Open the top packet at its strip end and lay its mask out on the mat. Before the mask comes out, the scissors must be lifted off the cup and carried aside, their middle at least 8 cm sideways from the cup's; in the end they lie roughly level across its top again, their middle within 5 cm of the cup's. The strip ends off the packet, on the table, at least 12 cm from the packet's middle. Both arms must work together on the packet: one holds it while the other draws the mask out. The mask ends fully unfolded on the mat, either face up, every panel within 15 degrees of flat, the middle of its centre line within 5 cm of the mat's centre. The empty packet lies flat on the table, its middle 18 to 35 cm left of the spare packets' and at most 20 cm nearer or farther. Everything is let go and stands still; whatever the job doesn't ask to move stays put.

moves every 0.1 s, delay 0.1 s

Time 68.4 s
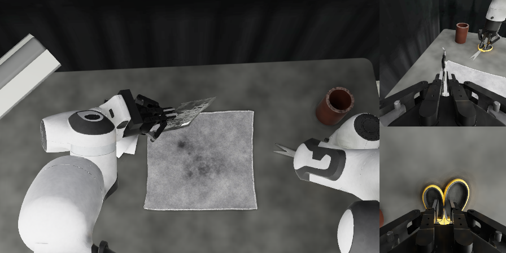C572 R604812324500600500463500407024e586659256 L494765347580550533538500408006e459653240

R499484499
R499473500
R497456499
R495448497
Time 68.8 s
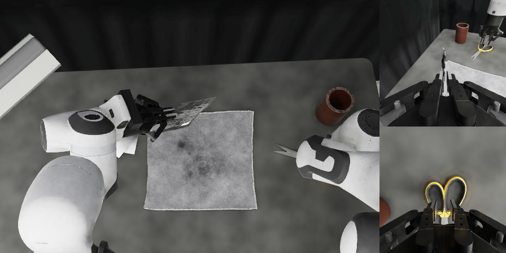C572 R603802325500600500463500407024e585655248 L494765347580550533538500408006e459653240

R491442497500500500500
R489442497500499500500
R477455497502496503500
R467466497503493506500
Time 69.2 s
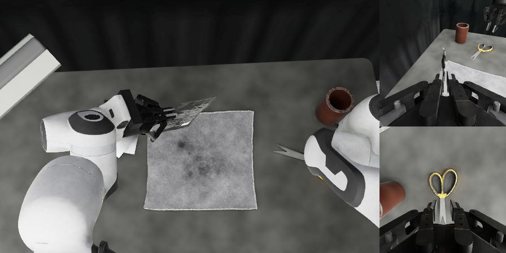C572 R598778325498600502466501406024e584648230 L494765347580550533538500408006e459653240

R454480497505490509500
R450484497506488510500
R447485498507488511500
R448485498507488511500
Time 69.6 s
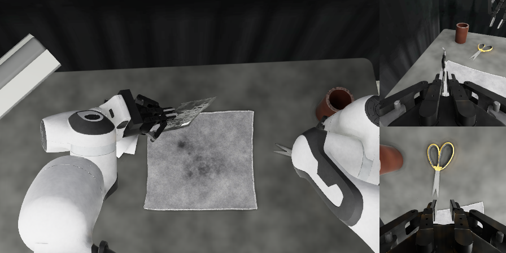C572 R578770324483598509482505402024e583647219 L494765347580550533538500408006e459653240

R449485499506488510500
R449485498506488510500
R448485499507488511500
R448484498507488511500
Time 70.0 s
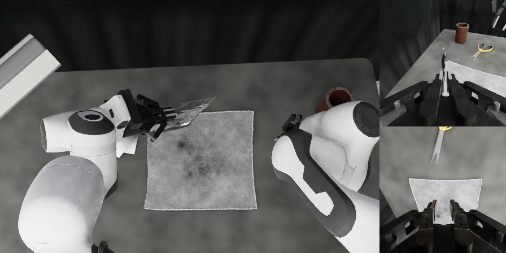C572 R556763324467593513499513401024e583647214 L494765347580550533538500408006e459653240

R449485498507488511500
R448484498506488510500
R451485500506488510500
R453485500506489510500
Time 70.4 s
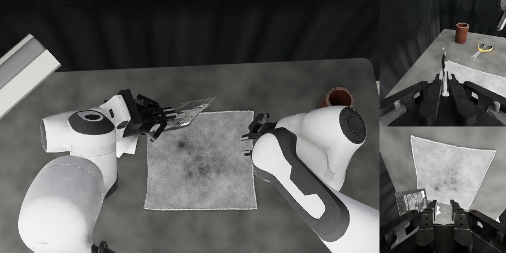C572 R534756323451586514514524404024e584647213 L494765347580550533538500408006e459653240

R467491500504492508500
R479495501502495505500
R493499501
R497500501
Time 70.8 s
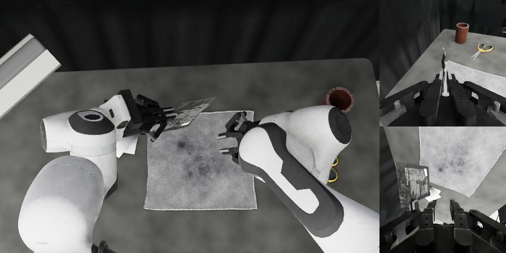C572 R524753323443581514520530407024e583647214 L494765347580550533538500408006e459653240

hold
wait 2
R496501508498498499508
R492499516496496499508
R482496535490492498506
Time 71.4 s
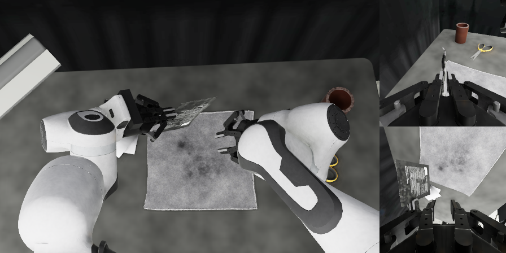C572 R522753325443582510523527407032e580648221 L494765347580550533538500408006e459653240

R477495547486490497500
R473495555484488496500
R472496554485488497500
R474500539489491498500
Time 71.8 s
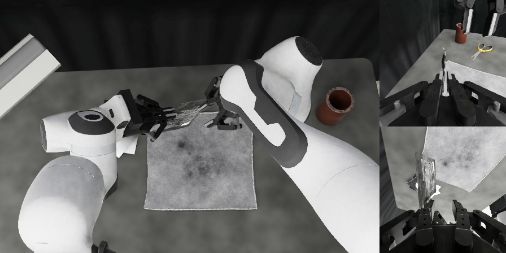C572 R511752344447583485539508408032e570653243 L494765347580550533538500408006e459653240

R477505528493494498500
R483510509497498498500
R487511502
R494509499
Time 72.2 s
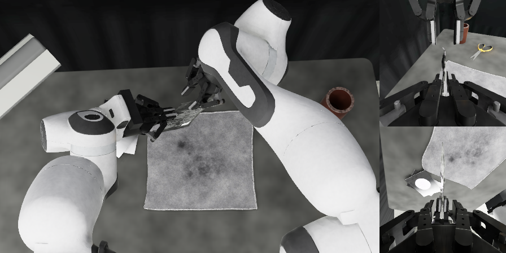C572 R503755351449583477543501410032e564661256 L494765347580550533538500408006e459653240

R497507499
R498503500
hold
hold
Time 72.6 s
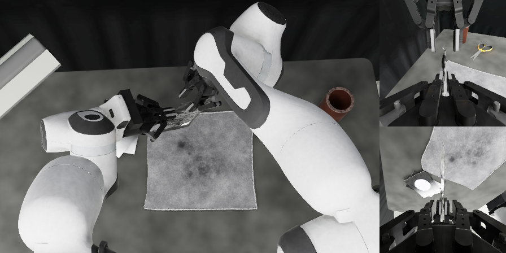C572 R503757351449583477543501410032e563662257 L494765347580550533538500408006e459653240

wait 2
R500500499500500500467
R500501499500500500467
R500500500500500500471
R500500500500500500480
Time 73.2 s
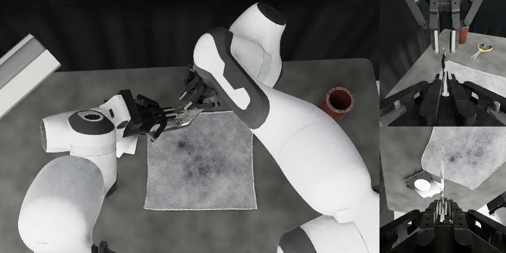C572 R503757351449583477543501410007e563662257 L494765347580550533538500408006e459653240

R500499500500500500489
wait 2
R501499500
hold
R503496501
R504494501
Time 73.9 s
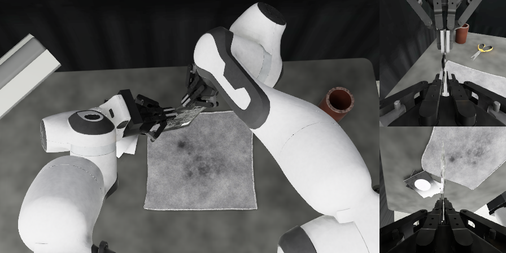C572 R503757351449583477543501410002e564662257 L494765347580550533538500408006e459653240

R509491505500500499498
R513490509501500497498 L499502500
R525500518503501491498
R531512522505501487498 L501498501
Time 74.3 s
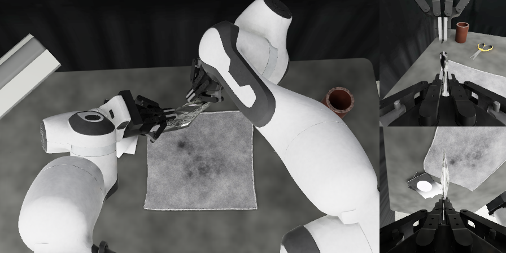C572 R509754355453586479542501409002e564662258 L494766346580550533539500408006e459653240

R535526530507501482498
R537531535508502480498
R538533536509502478498
R539532535509502479498
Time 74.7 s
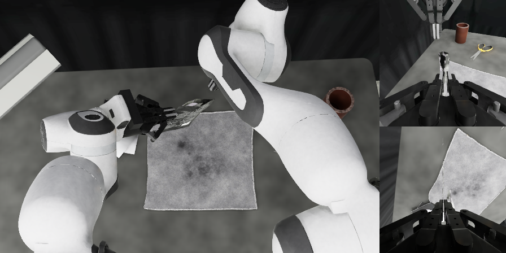C572 R524765368478597491540500408002e561666262 L494765347580550533538500408006e459653240

R533535531512502484498
R527540528515502489498
R517550518521502498498
R509556511524501505498
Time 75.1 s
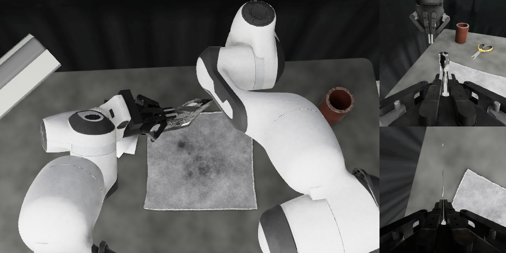C572 R535781380494599512538514408002e559671266 L495765347580550533538500408006e459653240

R503557507526500510498
R503536504516500506498
R501532506515499506498
R497516506510499505498
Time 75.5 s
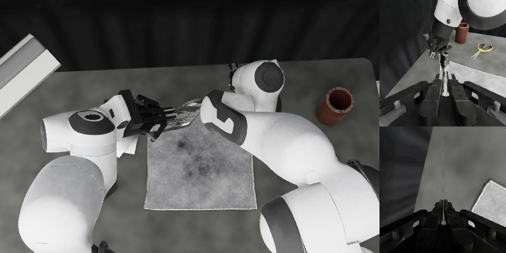C572 R536798382484591538535541416002e562675272 L495765347580550533538500408006e459653240

R503527504512500505498
R502533502510500504498
R498523504509500504498
R502520501503500501498
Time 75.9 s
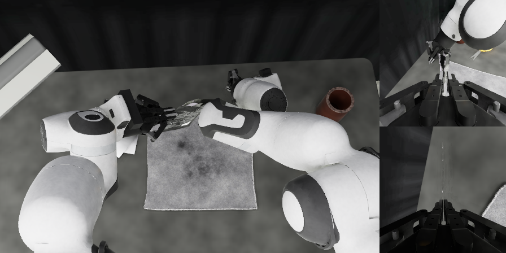C572 R537809383479583552531556423002e571682279 L494765347580550533538500408006e459653240

R498507501
R495502501
R500504499
R503504500
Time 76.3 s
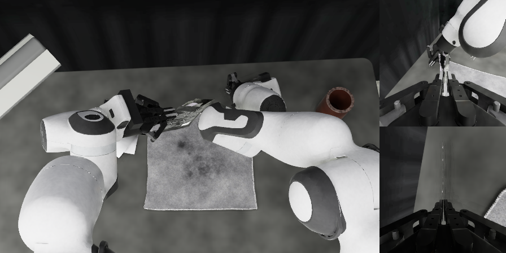C572 R536811383479583552531556423002e574686282 L494765347580550533538500408006e459653240

R501502500
R500502500
R501502500
R501502500
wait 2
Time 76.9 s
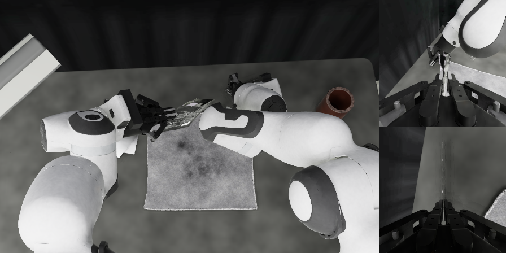C572 R537811383479583552532556423002e574686282 L495765347580550533538500408006e459653240

hold
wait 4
R500500500500500500514
R500500499500500500510
R501493496499500500508
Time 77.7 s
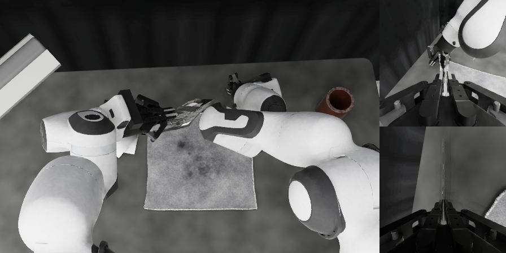C572 R537811383479583552532556423012e573685281 L495765347580550533538500408006e459653240

R502487493
R502470490493500497500
R501458488488500495500
R493450492484501494500
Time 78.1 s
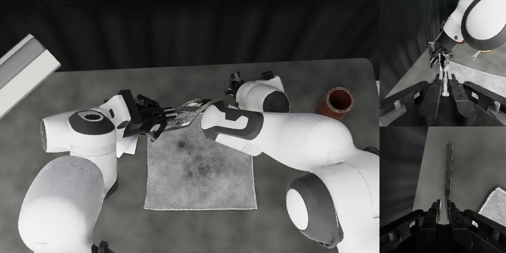C572 R538802380482588544534548419012e568678275 L495765347580550533538500408006e459653240

R494464494487501495500
R503468496483501491500
R501454496479501490500
R491433494474501490500
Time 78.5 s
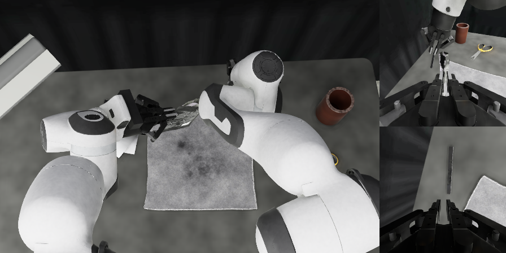C572 R536785378491597521538523410012e557669264 L495765347580550533538500408006e459653240

R482441485479499496500
R482460478483498501500
R472472467489497509500
R464471460491497515500
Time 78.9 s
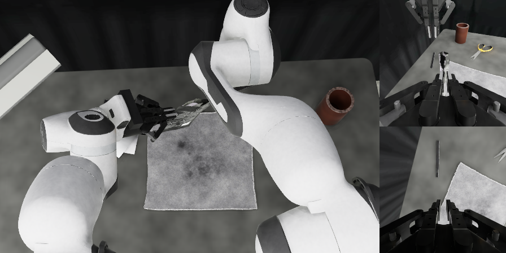C572 R526764369491599496540500409012e558665259 L495765347580550533538500408006e459653240

R469483462494497514500
R475496469496498511500
R483510483498499506500
R487514491499500503500
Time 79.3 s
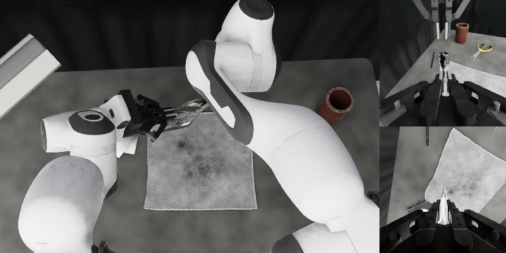C572 R515760357476596489543501410012e560661255 L495765347580550533538500408006e459653240

R494510497
R495506499
R497502499
R498501499
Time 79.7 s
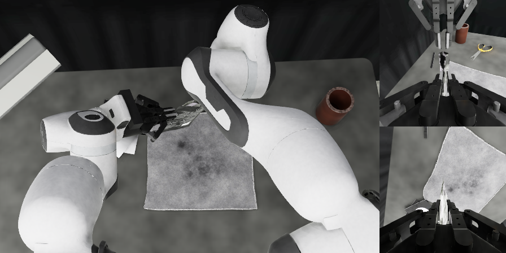C572 R514763356476596489543500410012e560661255 L495765347580550533538500408006e459653240

hold
hold
hold
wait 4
R500501499500500500488
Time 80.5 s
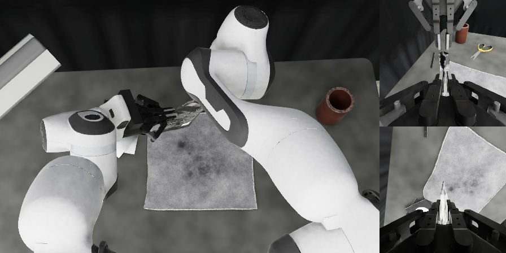C572 R513764356475596489543501410012e560661255 L495765347580550533538500408006e459653240

R499502498500500500488
R497504498500500500491
R496505498
R497506499
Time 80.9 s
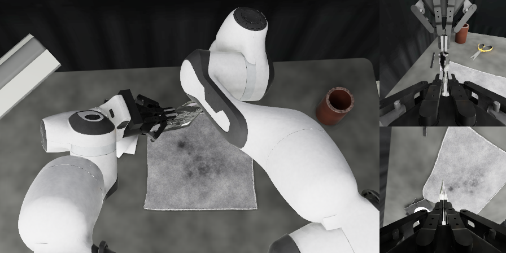C572 R513765355475596489543501410001e559661255 L495765347580550533538500408006e459653240

R498504500
R499502501
hold
hold
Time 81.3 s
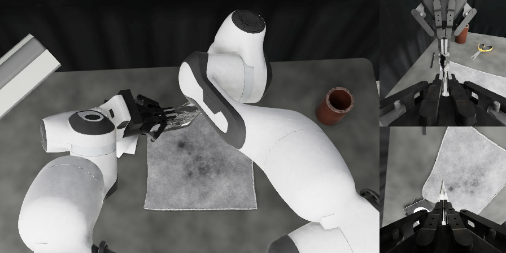C572 R512766355475596489543501410001e559662255 L494765347580550533538500408006e459653240

hold
R496498499498500506521
R493497497495500511521
R496500497491499519518
R498504499488499524510
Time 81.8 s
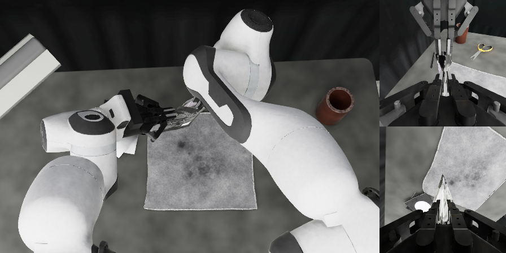C572 R510765354461591483543501410021e561663257 L495765347580550533538500408006e459653240

R500505501492499516500
R500502502498499504500
R493496499
R496497498
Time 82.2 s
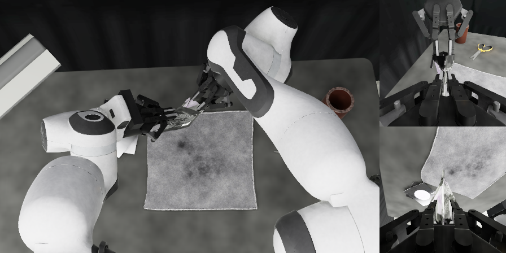C572 R509766354449583477543501410022e563665262 L494765347580550533539500408006e459653240

R504501500
R503501500
hold
hold
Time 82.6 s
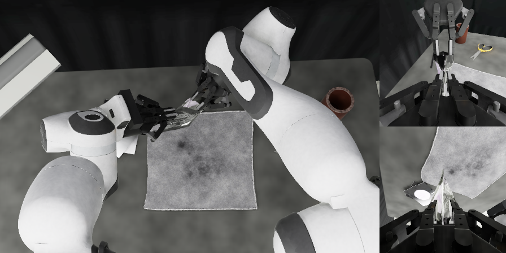C572 R510766354449583477543501410022e563665261 L495765347580550533538500408006e459653240

hold
hold
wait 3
R500503500499500503487
R500506500498500505487
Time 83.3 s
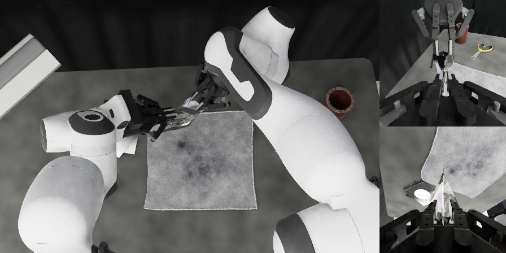C572 R510767354448582476543501410015e563666262 L494765347580550533539500408006e459653240

R500508501497500507490
R500507501497500506500
R498503501499500504500
hold
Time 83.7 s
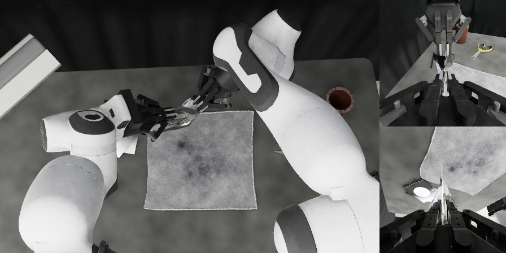C572 R510769354443578473543501410009e564667264 L495765347580550533538500408006e459653240

hold
hold
hold
hold
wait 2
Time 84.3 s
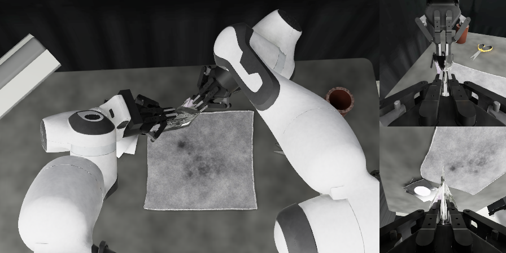C572 R510769354442577474543501410009e564667264 L494765347580550533538500408006e459653240

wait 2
R500500500500500500491
R500500500500500500491
R500500500500500500493
hold
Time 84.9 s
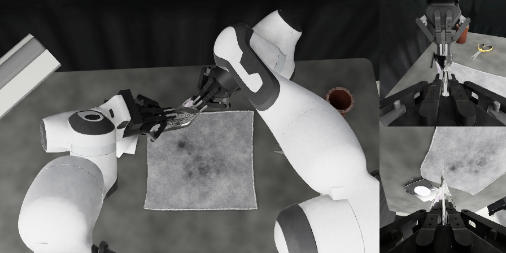C572 R510769354442577474543501410004e564667264 L494765347580550533538500408006e459653240

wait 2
R501498500
R502497500
R505492502
R508488503
R514478506
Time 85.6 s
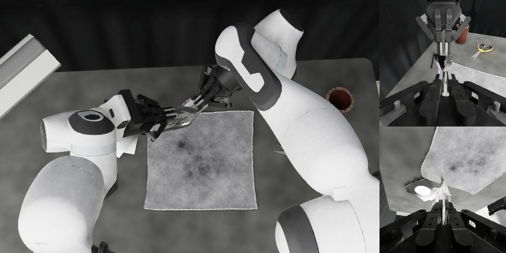C572 R511766355442577474543502410004e565666264 L495765347580550533539500408006e459653240

R519471508
R523464510
R524462511
R524462511
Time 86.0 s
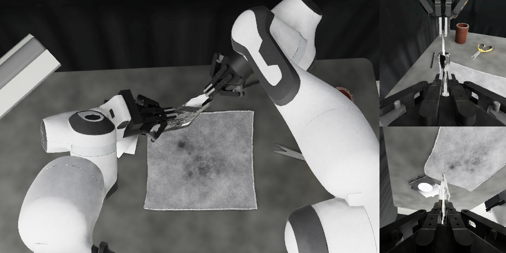C572 R520753359442577475542502409004e569664262 L495765346580550533539500408006e459653240

R524464510
R519470505501500496496
R515475499503501493496
R505485489508503488496 L491501498495494497494
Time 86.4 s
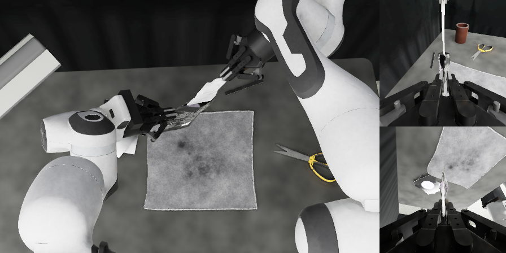C572 R528740362445580477542502409004e571661258 L495765346580550533538500408006e458653240

R501493483511505485496 L482502497490488494494
R498499477513506483496 L468503493484480490494
R497499478512506484496 L462502491479475488494
R500498480513507484496 L457503489477472487494
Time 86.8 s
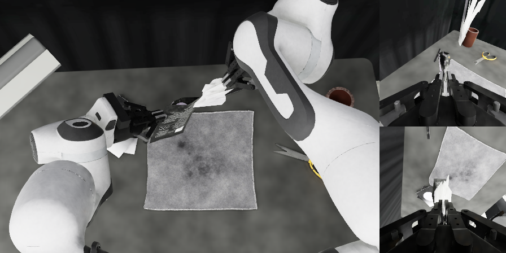C572 R527737354463593495536510407004e573653242 L483767345576549543560474424006e456652238

R500498480513507483496 L457503489477472487494
R499498479513506483496 L458503490477472487494
R498498480512506483496 L458503490477472487494
R500497481513507483496 L459503490477472487494
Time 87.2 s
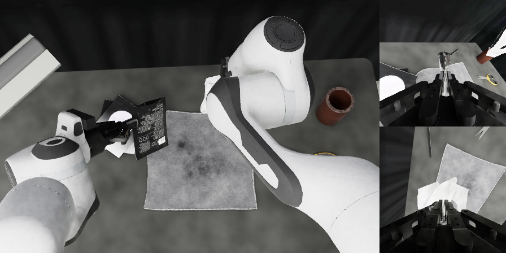C572 R526735346486598515532518407004e576648228 L464769341564553555575441470006e453650232

R500497481513507483496 L459504489477472487494
R499496481513506484496 L458504490477472487494
R500496483512506484496 L457504490477472487494
R500497489509505488496 L455507489482472487494
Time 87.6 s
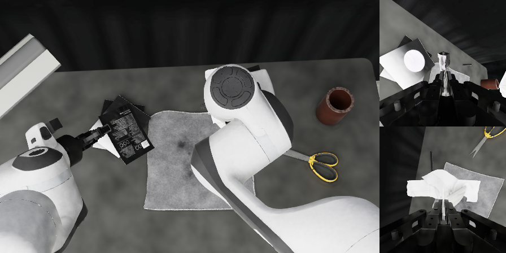C572 R524734338510594532529528409004e578647219 L445772337551562560562426524006e450649228

R501498492506504492496 L454510489486471488494
R504498500503502497496 L450518488497469490494
R504498501 L447524489504469493494
R502499501 L445529488509468495494
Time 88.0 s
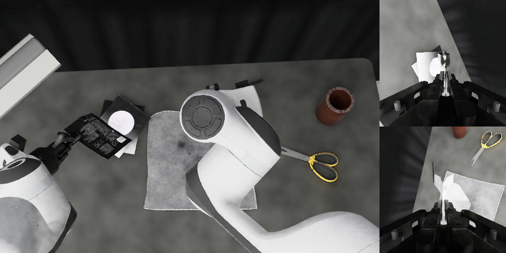C572 R524734336517591537528531409004e578647217 L424778332530561574533421552006e447650231

L444528489510468495494
L443526491512466496494
L445528489511467496495
L455527491509473497495
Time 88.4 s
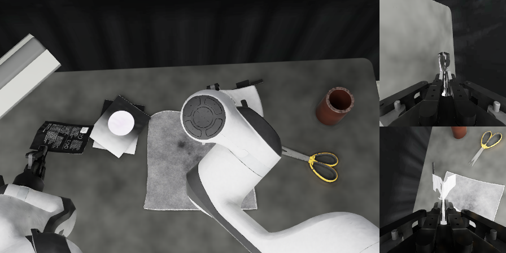C572 R525734336517591537528531409004e578647217 L399790327494548588501412548006e444655242

L463523494507479497495
L480518498504488499495
L491516500501495500495
L500511501
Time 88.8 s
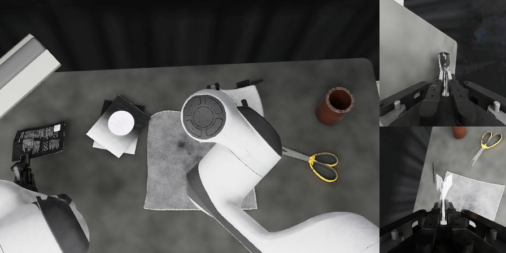C572 R525733336517591537528531409004e578647217 L390799325478543588490410542006e442662253

L498506500
L499502500
hold
hold
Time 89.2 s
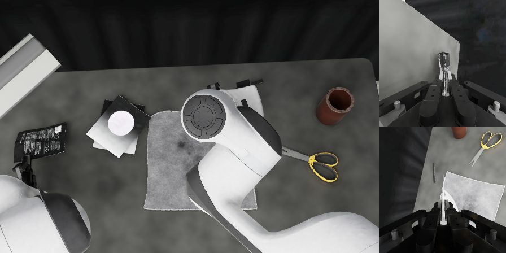C572 R525733336517591537528531409004e578647217 L389800325478543588490410542006e442663255

hold
hold
hold
hold
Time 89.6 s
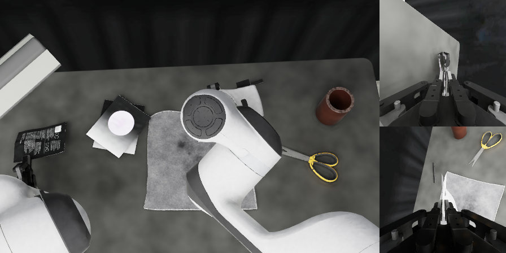C572 R525733336517591537528531409004e578647217 L389800325478543588490410541006e442663255

hold
hold
hold
hold
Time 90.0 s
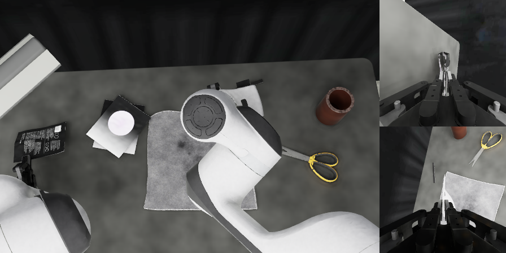C572 R525733336517591537528531409004e578647217 L389800325477543588490410541006e442663255

hold
hold
hold
L500500500500500500540
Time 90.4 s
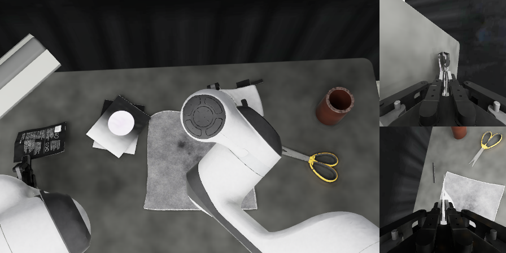C572 R525733336517591537528531409004e578647217 L389800325477543588490410541006e442663255

L500501500500500500540
L500502500500500500540
L500503500500500500540
L500503498500500500533
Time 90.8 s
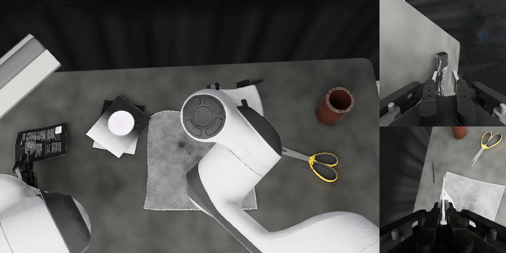C572 R525733336517591537528531409004e578647217 L390801325477543588490410541033e442664256

L501504496500500500525
R500500500499500500496 L502504492500500500516
R500500500498500500496 L503504489500500500508
R500500500495499500496 L506499483
